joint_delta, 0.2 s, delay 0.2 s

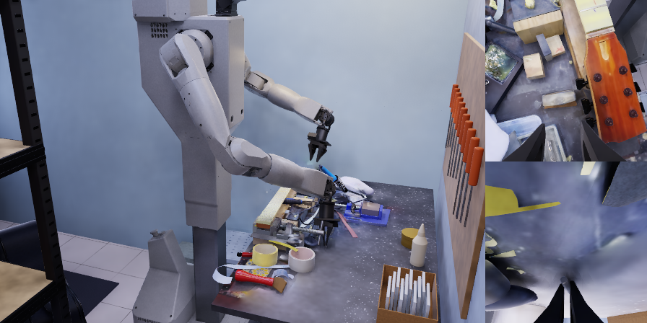R joints -38 -21 75 63 62 -43 80, 550 -153 14, 10 -50 -86, 99 16 2, 5. L joints -4 59 -19 -94 -4 -10 75, 398 362 161, -14 -52 -85, -97 25 0, 30. Torso joints -62. Base. Camera 768 -1727 912, -31 89 -34, 94 33 0

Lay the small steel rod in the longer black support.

R501495509520494496532495 B500500500
